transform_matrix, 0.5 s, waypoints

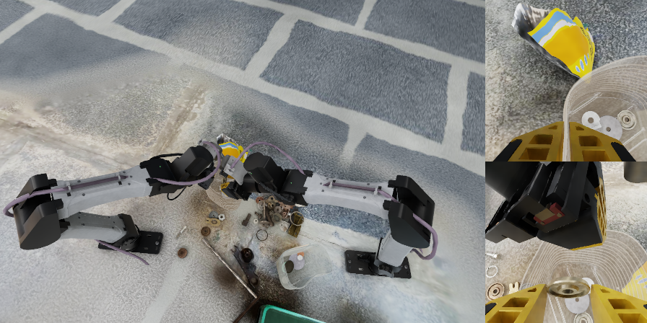R 182 100 155, 23 77 -59, 96 -29 -2, 32. L 233 161 133, 58 -31 -76, -47 -88 0, 3. Camera -135 34 888, 47 3 -88, 9 -100 2
right matrix: 0.188 0.955 0.228 0.182 0.563 -0.295 0.772 0.100 0.805 -0.017 -0.593 0.155; gripper: 0.032
left matrix: 0.666 -0.472 0.578 0.233 -0.357 -0.882 -0.309 0.161 0.655 -0.001 -0.755 0.133; gripper: 0.003

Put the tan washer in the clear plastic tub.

right matrix: 0.194 0.953 0.231 0.184 0.562 -0.301 0.771 0.099 0.804 -0.020 -0.594 0.152; gripper: 0.028
left matrix: 0.677 -0.480 0.558 0.230 -0.373 -0.877 -0.301 0.162 0.634 -0.005 -0.773 0.126; gripper: 0.000
